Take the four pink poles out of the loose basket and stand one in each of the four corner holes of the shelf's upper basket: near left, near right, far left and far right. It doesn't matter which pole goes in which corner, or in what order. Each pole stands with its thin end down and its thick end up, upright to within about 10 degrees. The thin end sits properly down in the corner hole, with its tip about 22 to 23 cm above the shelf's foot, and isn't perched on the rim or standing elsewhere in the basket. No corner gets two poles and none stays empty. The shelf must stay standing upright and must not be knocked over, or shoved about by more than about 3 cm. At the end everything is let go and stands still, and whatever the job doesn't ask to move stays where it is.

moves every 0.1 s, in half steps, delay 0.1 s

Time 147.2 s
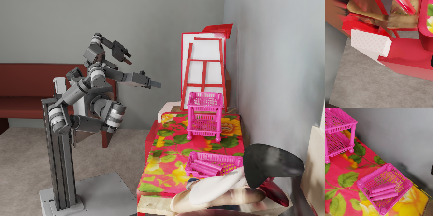C520 R493617644583537542553473419086e381636602 L442632868568563538512542410086e391640873 E453533

B519503521
B519503521
B519503521
B520503521
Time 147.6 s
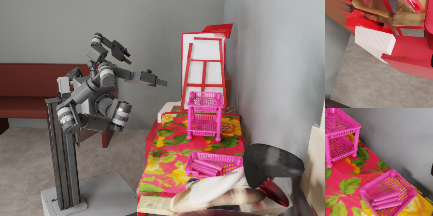C520 R500617651581537545556473422086e390636605 L440632873566563541516542411086e389640876 E453533

B520503521
B520503521
B519503520
B519503520
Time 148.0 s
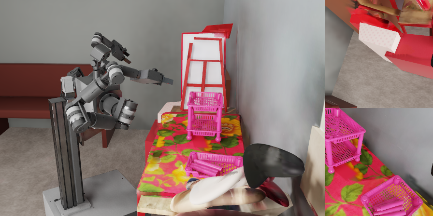C520 R507617659579537548559473424086e399636609 L438632878564563544519542411086e387640880 E453533

B519504520
B519504520
B515503515
B510502510
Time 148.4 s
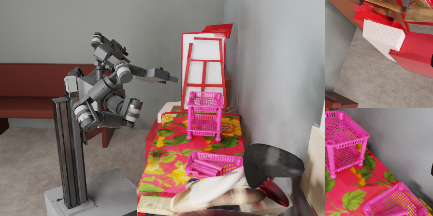C520 R513617667577537551562473426086e407636612 L436632883563563546523542412086e385640882 E453533

B505501505
hold
hold
hold
